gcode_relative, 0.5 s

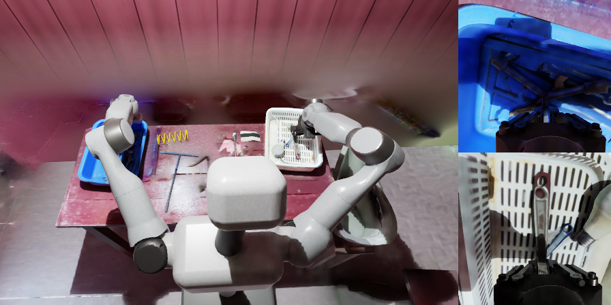R 583 -369 28, 34 -1 -94, 2 100 0, 16. L 548 485 25, -8 33 -94, -98 -21 1, 9. Camera -178 12 1158, 51 -4 -86, -5 -100 1

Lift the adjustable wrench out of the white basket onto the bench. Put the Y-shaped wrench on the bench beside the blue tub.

T1 G91 G1 X-47.6 Y4.1 Z85.1 A0.2 B-3.6 C-17.6 S0.0
T2 G91 G1 X-29.6 Y-15.7 Z82.8 A0.2 B0.1 C-0.1 S0.0
